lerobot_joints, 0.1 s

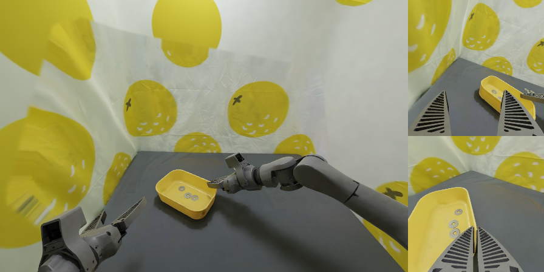R joints -46 -50 -36 -117 59 -48 4, 415 -4 64, 48 63 -60, 73 -67 -11, 5. L joints 142 -18 -10 -167 -17 30 -12, 210 264 164, 93 1 -36, 13 -94 31, 119. Base. Camera -124 25 584, 88 0 -47, 0 -100 0
{"right_j1.pos": -46.5, "right_j2.pos": -50.1, "right_j3.pos": -36.1, "right_j4.pos": -116.7, "right_j5.pos": 59.1, "right_j6.pos": -48.1, "right_j7.pos": 3.7, "right_grip.pos": 4, "left_j1.pos": 141.6, "left_j2.pos": -18.3, "left_j3.pos": -9.7, "left_j4.pos": -167.3, "left_j5.pos": -17.0, "left_j6.pos": 30.3, "left_j7.pos": -11.6, "left_grip.pos": 99, "forward.pos": 0.0, "left.pos": 0.0, "turn_left.pos": 0.0}

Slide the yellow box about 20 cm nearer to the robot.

{"right_j1.pos": -50.6, "right_j2.pos": -53.1, "right_j3.pos": -33.4, "right_j4.pos": -121.5, "right_j5.pos": 61.3, "right_j6.pos": -47.6, "right_j7.pos": 1.5, "right_grip.pos": 0, "left_j1.pos": 141.6, "left_j2.pos": -18.3, "left_j3.pos": -9.7, "left_j4.pos": -167.3, "left_j5.pos": -17.0, "left_j6.pos": 30.3, "left_j7.pos": -11.6, "left_grip.pos": 99, "forward.pos": -0.1, "left.pos": 0.0, "turn_left.pos": 0.0}
